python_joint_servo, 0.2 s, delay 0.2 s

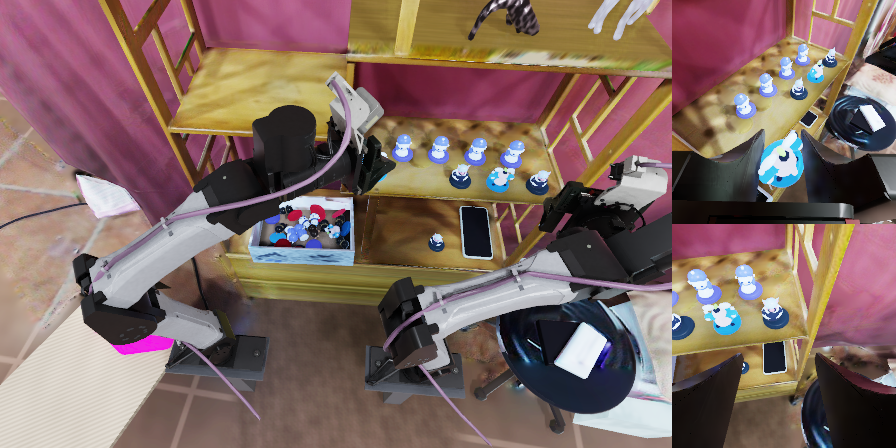R joints -73 66 83 -46 -63 -25, 212 -434 385, 97 -12 -21, -13 -99 -1, 71. L joints -56 75 95 -26 -4 0, 229 -97 456, 60 -79 -10, -80 -61 0, 37. Camera -196 -47 900, 54 3 -84, 8 -100 1
right.servo_j([-1.274, 1.149, 1.453, -0.798, -1.101, -0.437])
right.gripper.move(0.071)
left.servo_j([-0.983, 1.304, 1.658, -0.451, -0.061, -0.007])
left.gripper.move(0.037)

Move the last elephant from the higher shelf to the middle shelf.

right.gripper.move(0.072)
left.servo_j([-1.004, 1.419, 1.575, -0.289, -0.086, -0.015])
left.gripper.move(0.014)
